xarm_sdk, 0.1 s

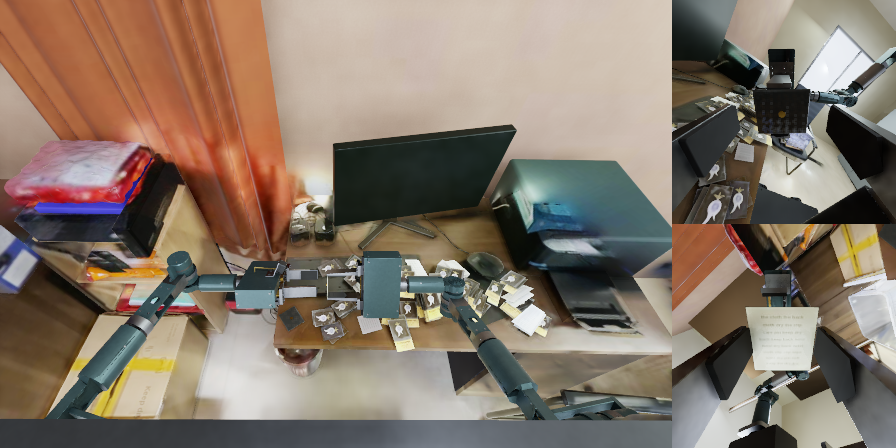R 471 2 209, 1 100 -2, -57 -1 -82, 51. L 472 51 217, 1 -100 0, -83 0 56, 73. Base. Camera 108 -2 876, 63 0 -77, 0 -100 1
right.set_servo_cartesian([471.1, 2.0, 209.1, -91.4, 34.7, -1.1])
right.set_gripper_position(541)
left.set_servo_cartesian([472.0, 50.6, 216.8, 89.6, -56.2, 0.7])
left.set_gripper_position(781)
base.move(0.0, 0.0, 0.0)

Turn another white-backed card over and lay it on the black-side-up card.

right.set_servo_cartesian([470.9, 2.0, 208.9, -91.4, 34.6, -1.1])
right.set_gripper_position(490)
left.set_servo_cartesian([471.1, 41.0, 213.8, 89.7, -55.9, 0.7])
left.set_gripper_position(785)
base.move(-0.1, 0.0, 0.0)
